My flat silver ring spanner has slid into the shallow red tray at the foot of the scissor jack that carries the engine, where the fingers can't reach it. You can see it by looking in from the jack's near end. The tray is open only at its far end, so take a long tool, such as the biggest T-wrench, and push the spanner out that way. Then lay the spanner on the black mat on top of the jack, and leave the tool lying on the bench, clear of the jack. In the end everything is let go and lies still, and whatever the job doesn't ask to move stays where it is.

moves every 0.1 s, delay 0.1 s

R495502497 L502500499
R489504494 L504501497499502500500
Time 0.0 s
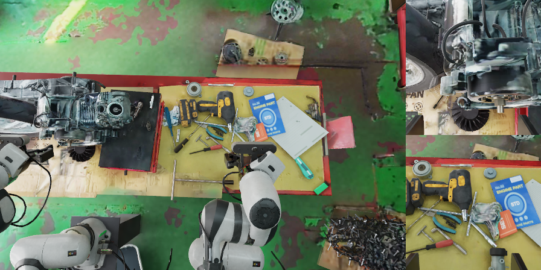C580 R538734278503586551600497499089e515695126 L358738281499588548600502499090e371694130

R477509487501500500460 L510502494497503501460
R466512480502501500460 L515503490496505501460
R464510479502501501460 L517502491496506501460
R460511474503501502475 L519500490496507501477
R459511471504501502491 L520499489496507501493
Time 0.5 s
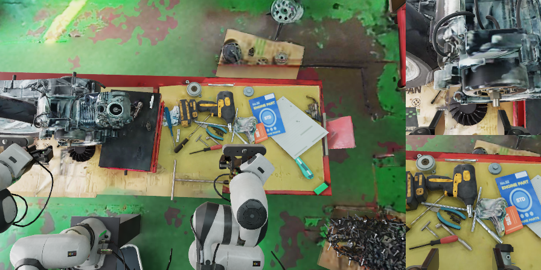C580 R531738275504586550600496500052e515699124 L361739279499590545600502497051e370694130

R456513468504501503500 L522498487496508501500
R463510472504501502500 L519496488497507500500
R463511472504502502500 L520495488497507500500
R462512472504502502500 L521495486497508500500
R459514471503502502500 L523495485497508500500
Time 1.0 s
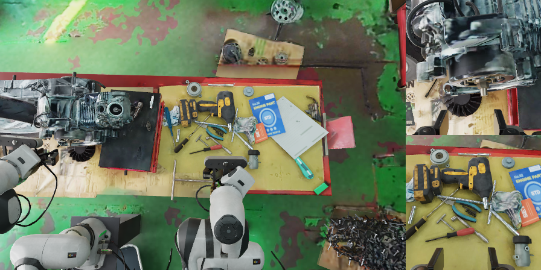C580 R519742268504586552600496499047e516710116 L365741277500592540600503491048e368694130

R468511476503501502500 L520494487498507500500
R468512476503501502500 L521494487498507499500
R466513475503501503500 L521494485497508499500
R461515472503502503500 L523495484497508499500
R468512476503502502500 L520494486498507499500
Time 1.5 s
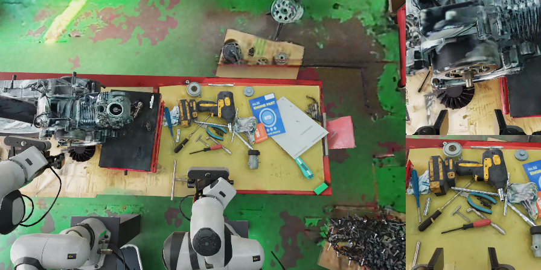C580 R504747261503585553600497499047e522722111 L371742273502594535599504484048e366694131

R468512475504502502500e534540492 L521494486498507499500
R467513475504502502500e539537495 L522495484497508500500
R462515473504501503500 L524495483496509500500
R470512477503501503500 L520494486498507499500
R472512478503501502500e534523501 L520494486498507499500
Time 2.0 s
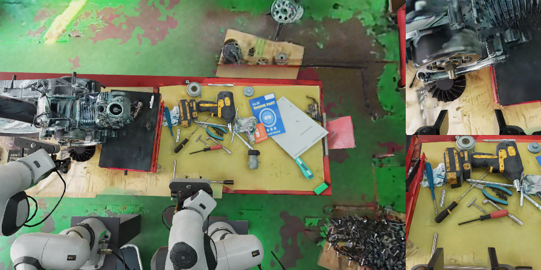C580 R492751254504584554600497498047e531729109 L376743270503595530598504478048e364694131

R473512478503502502500e535517504 L520495486497507499500
R466515475503502503500 L522496484496508499500
R470514477502501503500 L520495486497507499500
R469515477 L521495486497508499500
R468516477e525491510 L522496486497508500500
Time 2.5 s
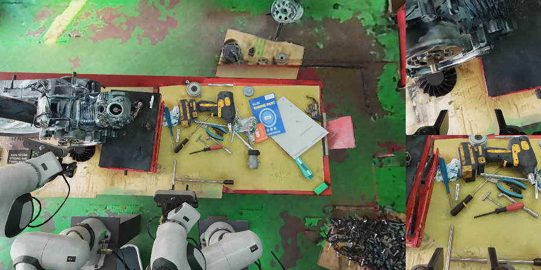C580 R479756246503582557600498498047e542732111 L382744267504597526596503472048e362694131

R464517476501502502500e522483511 L524496485496509500500
R470514480 L520496487497507500500
R466515477500501502500 L520496487496507499500
R464516475500501502500 L520496487496507499500
R460518473501502501500 L522497486495508499500
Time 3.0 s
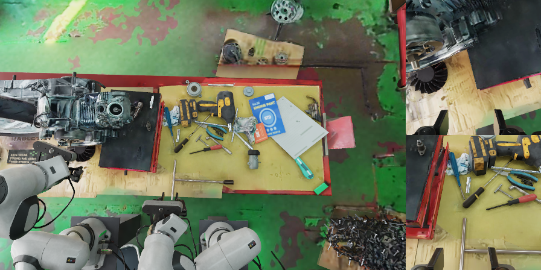C580 R471761239503581559600499497047e549731113 L387745263504597522594503466048e360694131

R467515477e503479507 L519496489496507499500
R469517474503502501500e505483507 L522497489495508500500
R469519470503502501500 L525497489495508500500
R468523465504502502500 L529498489494509500500
R476517472503502502500 L524498492495508500500
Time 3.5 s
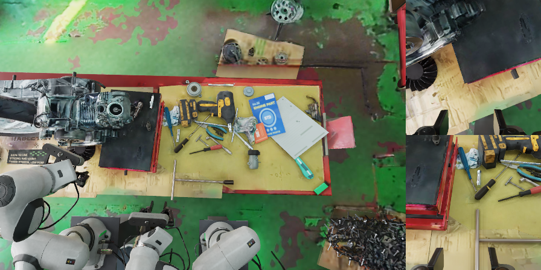C580 R458767230505578563600498494047e551726115 L393746259505598517591502459048e358694132

R477517472504502501500 L528499493495509500500
R477518471504503501500 L533500494495510500500
R475522466505504501500 L539501493495512501500
R479520470504503501500 L534500494495510501500
R480520468504503501500 L540501495495512501500
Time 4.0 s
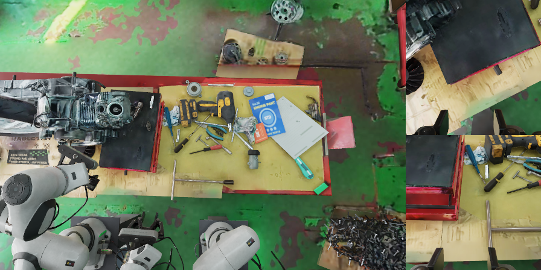C580 R450773220506572569600499493047e551726115 L402747256505599513587502451048e356691136

R481520467504504501500 L545502496495513501500
R479522465504505500500 L552503497496515501500
R483518471503504500500 L545502499497512501500
R482519471504505500500 L546503500496513501500
R482521470504506500500 L548504499496513501500
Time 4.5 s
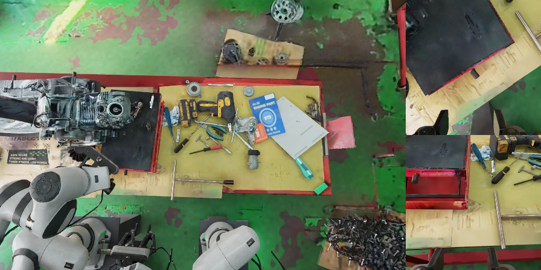C580 R442780208507567574600499491047e549729114 L415749254503600509579503439048e356685142

R480524467505506500500 L553504499496515500500
R483520472504505500500 L546503499496512500500
R485520471504505500500 L548504499496513500500
R487521470505506500500 L549504499496513500500
R487523467506507500500 L554505498496515500500
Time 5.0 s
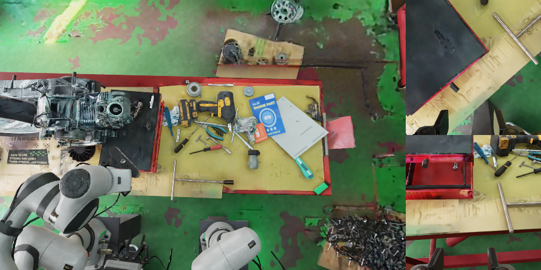C580 R435788198510561579599499488047e543732111 L429752253501600506570503429048e358678152

R490519474506506500500 L546503498496512500500
R490519473508506500500e481514493 L546506498496513500500
R491519473509506500500e480516493 L546509499495514500500
R491520470511507500500 L549512499496516500500
R493514477511506499500 L542510499496513500500
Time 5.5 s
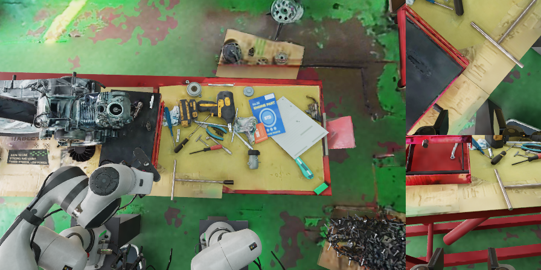C580 R432798185515557581599498483047e538734109 L443755253499600503559503419048e363673162

R492511479512505499500 L541516500496515500500
R491509481513505499500e477518494 L540521501497517501500
R491509481513505500500e476518494 L540525502498518501500
R491507484512504500500 L540530503498520501500
R492504488510504500500 L539533505499521502500
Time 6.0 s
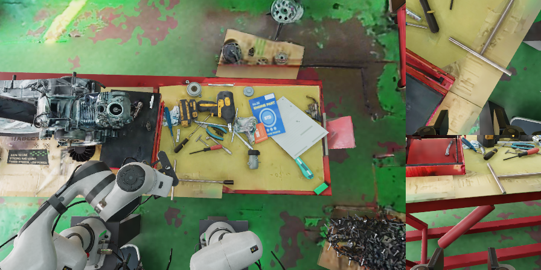C580 R430806174520549585598498478047e531737108 L456763252499600500543501410048e370669173

R494499494510503500500 L537532507499521502500
R495495499509502501500 L537533507499521502500
R496492503508502501500e493504499 L537533507499521502500
R498491506507501501500e495501500 L536532506499520502500
R499491506506501501500 L528523505499515501500
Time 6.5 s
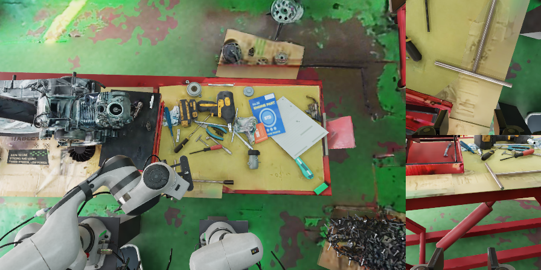C580 R428809170522545587597498476047e526739107 L468776253497600500521501402048e378667186

R500492505504501501500 L525519505499513501500
R500493504504501501500 L522515505500512501500
R500494503503501501500 L520512505501512500500
R501496502 L519511503501511500500
R501498500 L517510503500510500500
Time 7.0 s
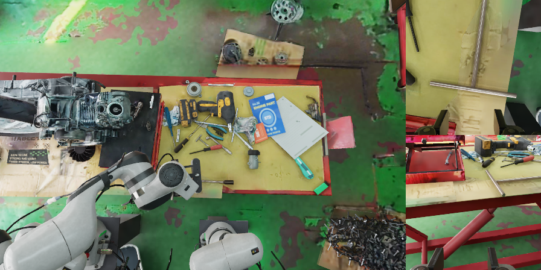C580 R428808171522542588597500476047e526739107 L475784254495600499507500400048e385668196

Re497494501 L515508503500508500500
Re497494501 L513505503500506500500
L512504504501506500500
R501502499 L512504503501506500500
L512505503501507500500
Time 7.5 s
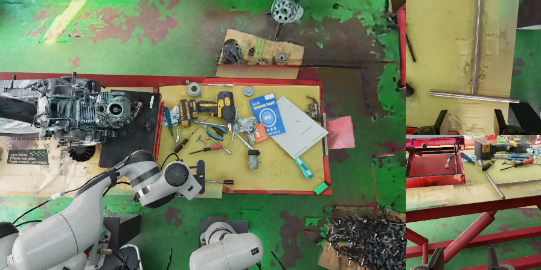C580 R428807172522540589597501475047e526739107 L477788254495600499501499400048e387669199

L512505503501507500500
L511504503501505500500
L509502503500504500500
L508500502500503500500
L507499502501503500500
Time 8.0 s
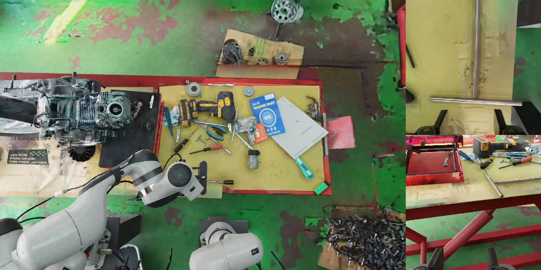C580 R428807171523541588597500475047e525738107 L479789254495600499497499400048e389669201

L506498502501503500500
L506498502501503500500
L506499502
R499499502 L504500501
R499499502 L502501501
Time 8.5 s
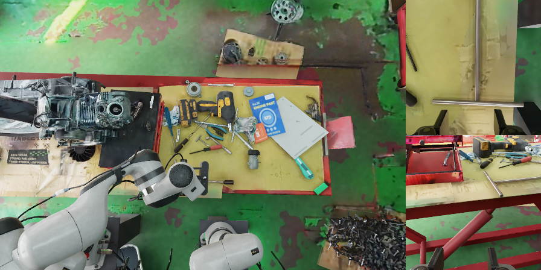C580 R428807171523541588597500475047e525737107 L480789255495600501495500400048e389670202

hold
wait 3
L499499500
L499499500
L499499500
L498499500
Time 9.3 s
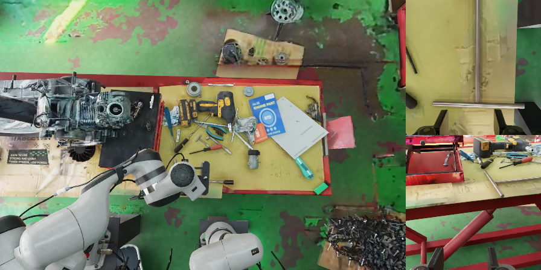C580 R428807172523541588597500475047e525737107 L481789255495600500495500400048e390670203

L498499500
L501504499
L503509499
L510523498
L517536497500499501500
L517534497
L521540496499497501500
L524541497499497501500
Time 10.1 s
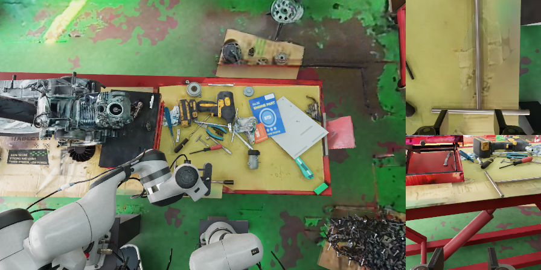C580 R428807172523541588597500475047e525737107 L483797254493600501493501400048e393672208

L526544497499497500500
L522535497499497500500
L522537498499497500500
L521539500500497500500
L520538501501497500500
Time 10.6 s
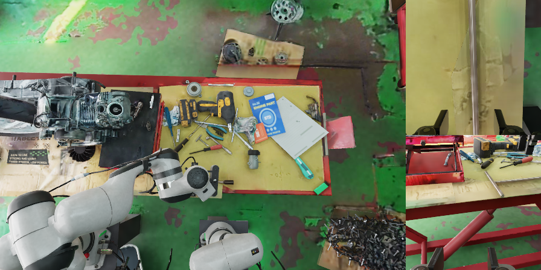C580 R428807171522541588597500475047e525737107 L489810253492600500492500400048e401678218

L518539499500496500500
L516537499500496500500
L513530500500497500500
L510526501501497500500
L507521502501497500500
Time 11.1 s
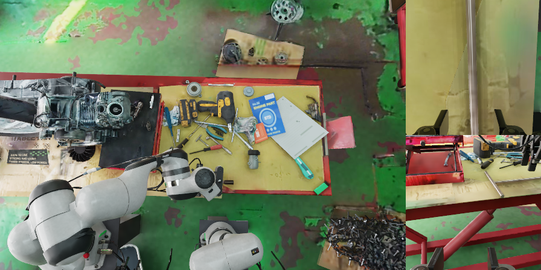C580 R428807171522541588597500475047e525737107 L494823253491600500492499400048e409684225

L505518501501497499500
L504515501501497499500
L503514501501497499500
L503513501501497499500
L504510500501497499500
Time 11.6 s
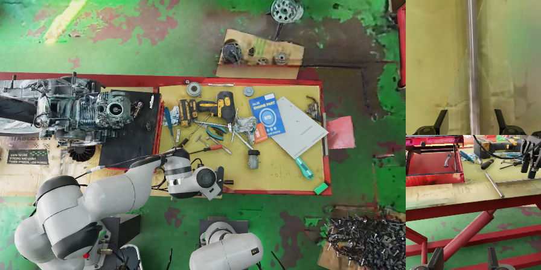C580 R428807172522541588597501475047e525738107 L494828253490600500492499400048e411687227

L504510500501497499500
L504510500501497499500
L503509500501497500500
L503508500501497500500
L503506501501497499500
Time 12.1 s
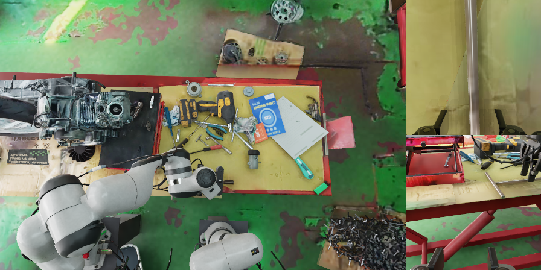C580 R428807172522541588597501475047e525738107 L495830253490600499492499400048e412689228

L503505501501497499500
L503504501501497499500
L503503500501497499500
L503503500501497500500
L502503499
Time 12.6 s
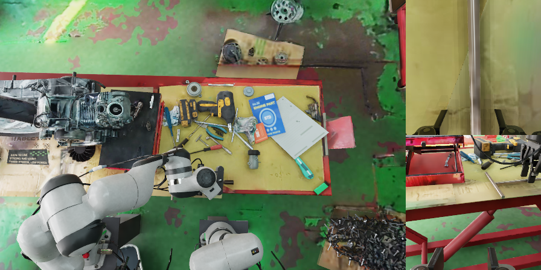C580 R428807172522541588597500475047e525738107 L495831253491600500494499400048e413689228

hold
hold
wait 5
L499501499
L499503498
L499503498500500500460
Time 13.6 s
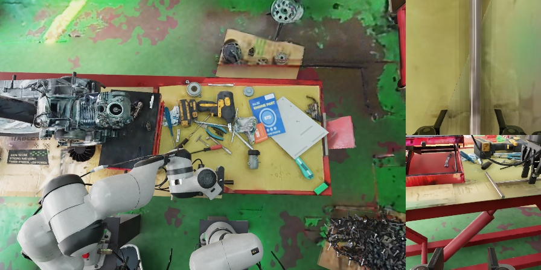C580 R428807172522541588597500475047e525738107 L496832253491600500495500400048e414690228

L499503498500500500460
L499502498500500500460
L499501498500500500472
L499501499500500499488
L499501499500500499490
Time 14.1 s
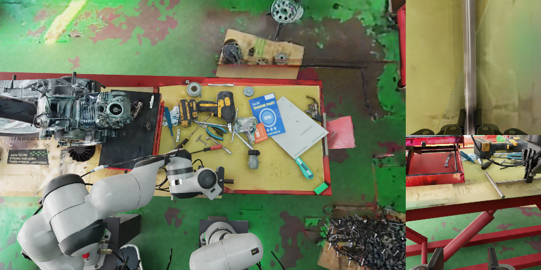C580 R428807172522541588597500475047e525738107 L496833253490600500495500400011e414690228

L499501499500500499490
L499501499500500499490
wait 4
L499495499
L498489499
L497473499
L496457500
L494439500500495500490
L490425498499492500490
L486422497499486501490
L484426496499482501490
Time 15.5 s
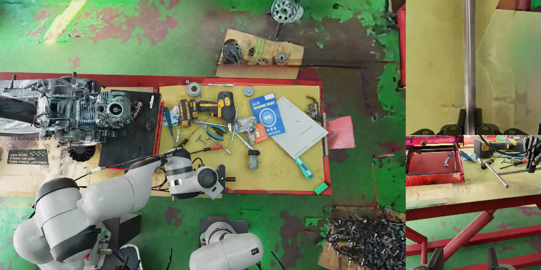C580 R428807172522541588597500475047e525738107 L497825254492600501499501400011e411686226

L482433495499477501490
L482440493499475501490
L482444492498474501490
L483445492498473501490
L482446491498473500490
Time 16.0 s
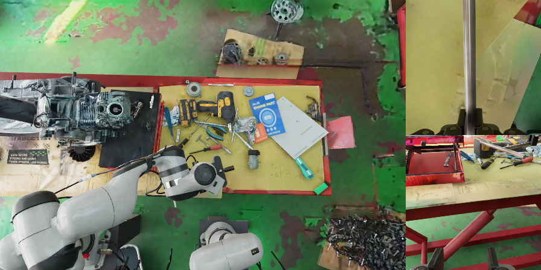C580 R428807172522541588597500475047e525738107 L494802255492600499529502404011e402677216

L481448491498473500490
L478453489498473500490
L473459487498473500490
L468466484498473500490
L464472482498473500490
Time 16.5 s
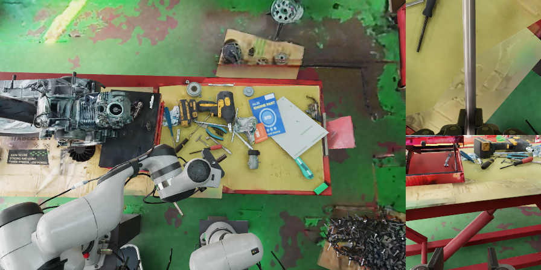C580 R428807172522541588597500475047e525738107 L490789254493600496560501420011e396673209

L461474481498473500490
L460474481498472500490
L460474480498472499490
L460475479499472499490
L456478473499473499490
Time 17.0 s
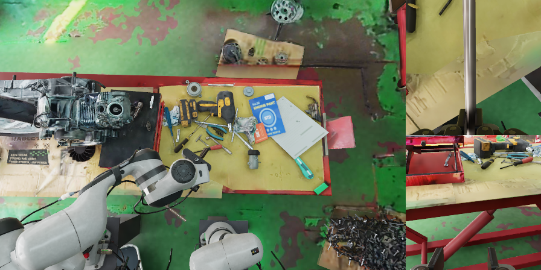C580 R428807172522541588597500475047e525738107 L480785250494600493584501445011e388669200

L453482468499474499490
L462484472498481499490
L461488470499484499490
L462491467498484499490
L460493463498483499490
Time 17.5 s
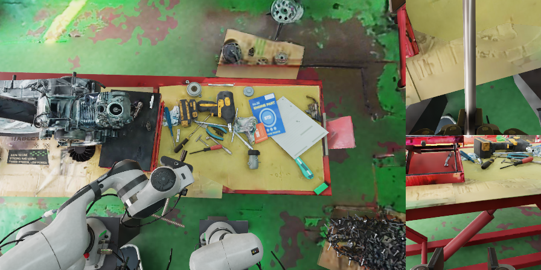C580 R428807172522541588597500475047e525738107 L468783242496600491595501470011e379667188

L458494460498483499490
L457494458498483498490
L457494455499483498490
L467492464499488498490
L468494464500488498490
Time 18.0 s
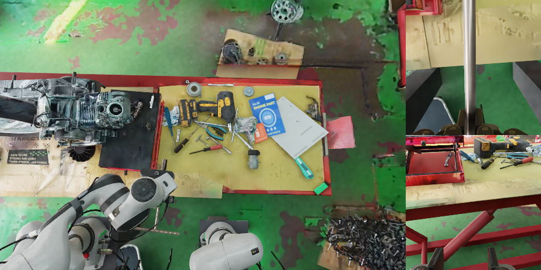C580 R428807172522541588597500475047e525738107 L455785231497599488600502490011e369669175

L468495463499487498490
L466498461498485498490
L467508462499487498490
L469517465499489497490
L476516472500493497490
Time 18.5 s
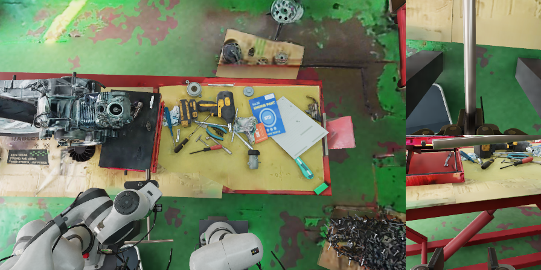C580 R428807172522541588597500475047e525738107 L444788221498599486600503506011e359672164

L485524482501497497490
L494529490501500497490
L499533493501501497490
L502525493499502497490
L504524493498503498490
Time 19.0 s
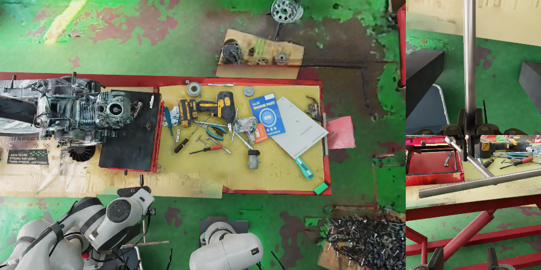C580 R428807172522541588597500475047e525738107 L438799217499599488599502511011e356674161

L507522494497504498490
L508521494497505498490
L507519493496505498490e523493512
L507517493496504498490e520495510
L506513495497503498490
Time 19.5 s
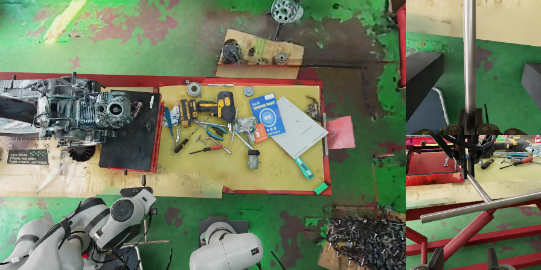C580 R428807172522541588597500475047e525738107 L438808217499599488600502508011e361671167

L504508498498502498490
L504506499498502498490
L503506500498503498490
L503507500498503498490
L503508499498502498490
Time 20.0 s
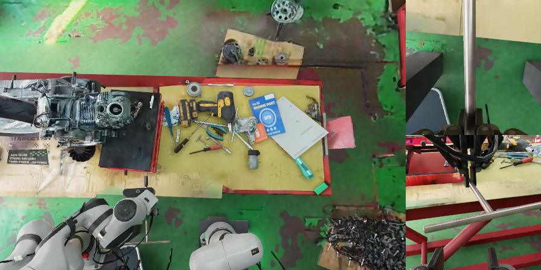C580 R428807172522541588597500475047e525738107 L439811216499599488600502506011e366670170

L503506499498502498490
L503504498498502498490
L502501499498502498490
L502500499498501498490
L503499499498501498490
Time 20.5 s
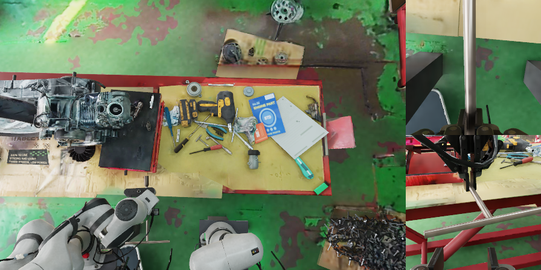C580 R428807172522541588597500475047e525738107 L439814216499599488600502505011e368669172

L503499499498501498490
L502499500
L502498500
L502498500
L502498499
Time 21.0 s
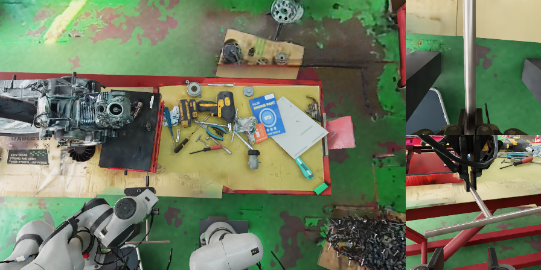C580 R428807172522541588597500475047e525738107 L439814216500599486600501505011e369669171

L502498499
L501498499
L501498499
L500498498
hold
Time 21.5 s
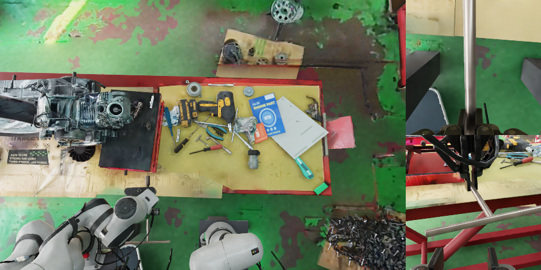C580 R428807172522541588597500475047e525738107 L440814216500599486600500504011e369669171

hold
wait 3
R503500505499498500500
R505500511498497500500
R512500524496492500500
R518500536494488501500
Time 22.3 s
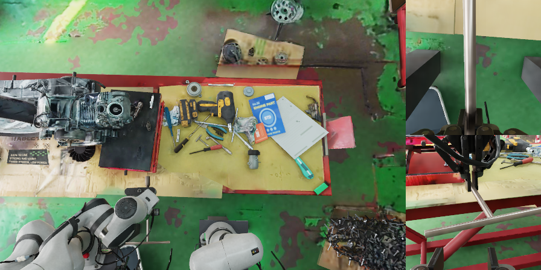C580 R428807172522542588597499476047e527738107 L440813216500599486600501504011e369669171

R522500538494487501500
R529500541493486501500
R530502539492486501500
R529503537491486501500
R527505531492489500500
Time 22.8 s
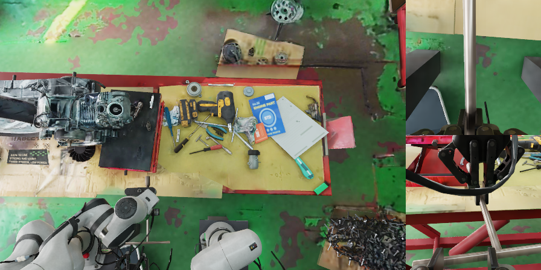C580 R431806184509545589599500489047e538737109 L440813216500599486600501504011e369669171

R524508526492491499500
R520511521493493498500
R517512517493494498500
R515512514494495498500
R514512511495496498500
